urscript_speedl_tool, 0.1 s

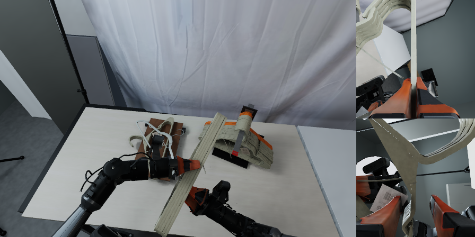R 40 630 224, -87 -23 45, -29 95 -7, 44. L 59 505 261, 99 5 12, 9 -94 -34, 5. Camera 946, 2 75 66, 100 -2 0

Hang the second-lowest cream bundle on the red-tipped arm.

speedl(in_tool([-0.001, -0.001, 0.028, 0.00, 0.00, 0.00]), a=5) # right
rq_move(142) # right
speedl(in_tool([0.000, 0.000, 0.000, 0.00, 0.00, 0.00]), a=5) # left
rq_move(255) # left
